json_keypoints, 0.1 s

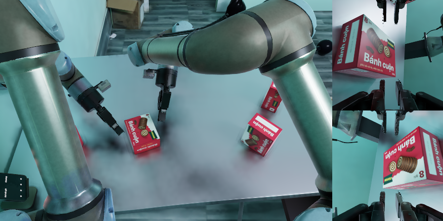R 453 14 81, -87 13 -48, 50 19 -85, 20. L 399 161 80, -57 -67 -48, -49 -18 85, 20. Camera -107 -5 859, 60 0 -80, 0 -100 -1
{"right": {"points": [557.1, -1.7, 139.3, 443.3, 9.9, 98.1, 463.1, 17.3, 64.5]}, "left": {"points": [467.7, 240.8, 137.3, 388.8, 157.1, 97.5, 408.8, 164.5, 63.1]}}

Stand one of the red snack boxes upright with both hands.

{"right": {"points": [554.3, 1.4, 109.3, 440.4, 12.9, 68.2, 460.2, 20.2, 34.6]}, "left": {"points": [468.0, 239.2, 108.0, 389.2, 155.7, 68.1, 408.7, 162.8, 34.3]}}
